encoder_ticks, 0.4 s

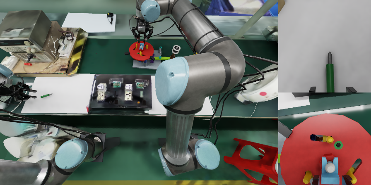R joints 103 -54 59 -96 -90 19, 697 -15 205, 1 1 -100, 11 99 1, 34. L joints 138 -65 100 -114 -110 -61, 339 745 63, 13 -36 -92, -94 -35 0, 44. Camera 76 1 753, 38 0 -93, 1 -100 0
3216,1436,2721,957,1026,2265,34,3618,1307,3180,755,799,1359,44

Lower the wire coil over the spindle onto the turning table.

3099,1354,2837,923,1025,2429,34,3618,1307,3180,755,799,1359,44
